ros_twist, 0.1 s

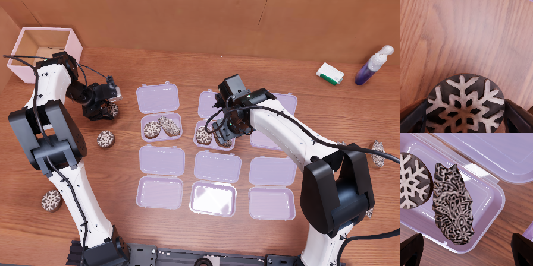R 379 -36 84, 17 10 -98, 48 -88 -1, 71. L 446 380 47, 11 -35 -93, -94 -35 2, 59. Camera 44 42 803, 41 2 -91, 8 -100 1

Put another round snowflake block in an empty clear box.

right_twist: {linear: {x: 0.008, y: -0.100, z: 0.009}, angular: {x: 0.05, y: -0.08, z: -0.19}}
right_gripper: {position: 0.072}
left_twist: {linear: {x: -0.006, y: -0.043, z: 0.095}, angular: {x: 0.02, y: -0.03, z: 0.00}}
left_gripper: {position: 0.019}
